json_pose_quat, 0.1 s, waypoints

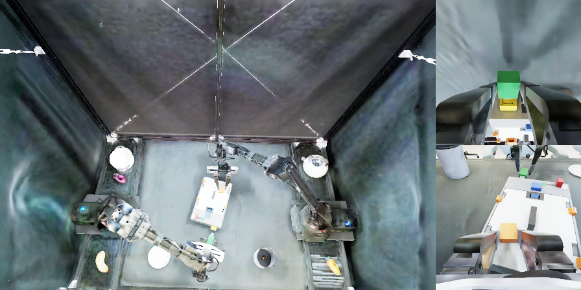R 131 -30 70, -84 0 -54, 0 100 -1, 24. L -112 20 43, 42 -11 -90, 25 97 -1, 24. Camera -227 6 1251, 45 -1 -89, 2 -100 2
{"right": {"position": [0.131, -0.030, 0.070], "rotation": [0.482, -0.001, -0.876, 0.003], "gripper": 0.024}, "left": {"position": [-0.112, 0.020, 0.043], "rotation": [0.223, 0.121, 0.967, -0.031], "gripper": 0.024}}

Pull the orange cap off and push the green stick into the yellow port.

{"right": {"position": [0.132, -0.031, 0.062], "rotation": [0.486, -0.002, -0.874, 0.007], "gripper": 0.008}, "left": {"position": [-0.111, 0.020, 0.042], "rotation": [0.224, 0.119, 0.967, -0.029], "gripper": 0.010}}
